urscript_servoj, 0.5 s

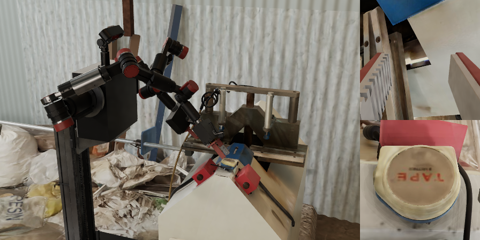R joints 25 118 -52 -54 100 53 78, 582 -91 123, 70 -13 -70, 2 -98 21, 70. L joints -44 117 27 -90 -105 77 -86, 413 78 126, 56 32 -76, -15 -86 -48, 33. Camera 946 -1614 836, -32 88 -34, 94 34 0
servoj([0.4439, 2.0648, -0.9146, -0.9485, 1.7512, 0.9275, 1.3542]) # right
rq_move(0) # right
servoj([-0.7677, 2.0334, 0.4748, -1.5761, -1.8368, 1.3460, -1.5022]) # left
rq_move(134) # left

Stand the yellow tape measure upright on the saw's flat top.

servoj([0.3408, 2.0648, -0.9455, -0.8567, 1.7189, 0.9117, 1.3278]) # right
rq_move(11) # right
rq_move(132) # left
